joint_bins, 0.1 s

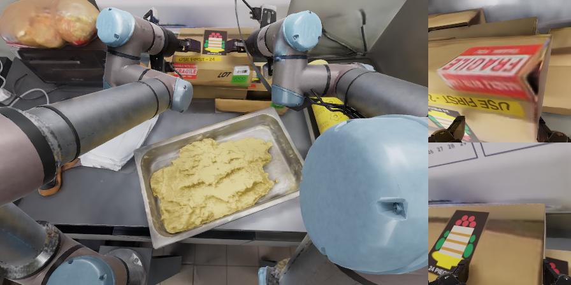R joints 92 -72 108 -168 -70 182, 682 -46 229, 60 37 -71, 23 -93 -29, 88. L joints 69 -73 110 -171 -98 -15, 682 132 230, 59 -37 -71, 25 93 -28, 86. Camera 81 2 769, 43 4 -90, 4 -100 -3

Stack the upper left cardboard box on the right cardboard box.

126 127 129 128 129 126 255 126 128 128 128 130 126 248
